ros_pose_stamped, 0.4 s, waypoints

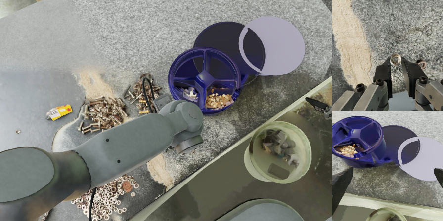R 295 -331 245, 77 20 -60, 25 -97 0, 100. L 363 31 50, 0 0 -100, -8 -100 0, 14. Camera 217 141 1009, 25 -14 -96, -48 -88 0
right_pose: {position: {x: 0.2953, y: -0.3314, z: 0.2446}, orientation: {x: -0.887, y: -0.113, z: -0.444, w: 0.056}}
right_gripper: {position: 0.1004}
left_pose: {position: {x: 0.3626, y: 0.0312, z: 0.0498}, orientation: {x: -0.999, y: 0.038, z: 0.002, w: 0.001}}
left_gripper: {position: 0.0139}

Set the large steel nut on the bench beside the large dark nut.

left_pose: {position: {x: 0.3638, y: -0.0067, z: 0.0373}, orientation: {x: -1.000, y: 0.003, z: 0.003, w: 0.000}}
left_gripper: {position: 0.0000}
